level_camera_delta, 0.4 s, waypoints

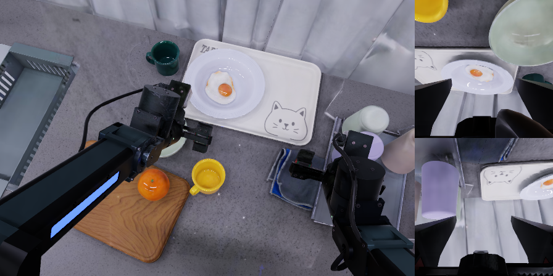R 255 607 188, 16 65 74, -96 -7 26, 84. L -48 638 273, 29 82 50, -93 11 35, 84. Camera 778, 1 93 36, 100 -1 0

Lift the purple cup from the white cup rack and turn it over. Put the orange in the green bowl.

R590511497498512492499 L409532364491554521501
